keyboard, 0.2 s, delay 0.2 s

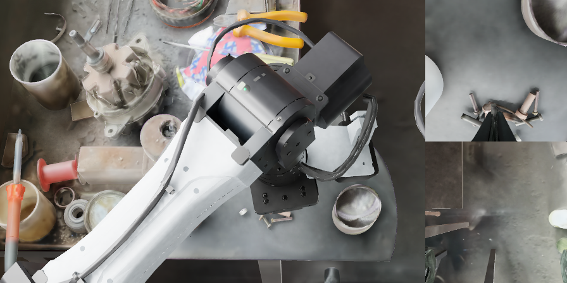R 278 599 265, 1 88 47, 100 1 -5, 98. L 6 653 244, 5 99 14, 14 13 -98, 3. Camera 905, -10 91 41, 99 11 0

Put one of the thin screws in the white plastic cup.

L> a1 r21 w28 i4 l3 x3
